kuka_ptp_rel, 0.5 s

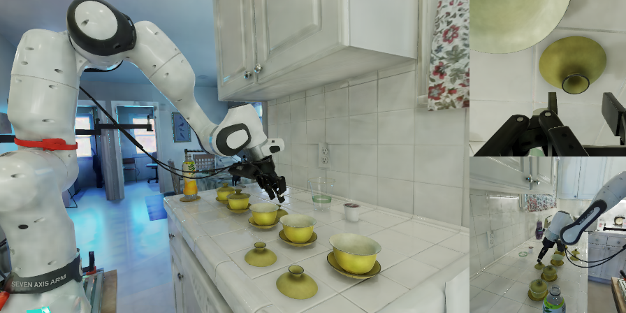R joints -9 11 9 -129 0 164 -3, 639 1 58, 40 2 -92, -4 100 0, 46. Camera 149 -623 280, 47 88 -9, 88 -47 -5

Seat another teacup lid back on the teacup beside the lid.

PTP_REL {A1 0.77, A2 3.40, A3 -0.92, A4 -0.19, A5 -0.83, A6 3.55, A7 0.50}
GRIP(46.4)
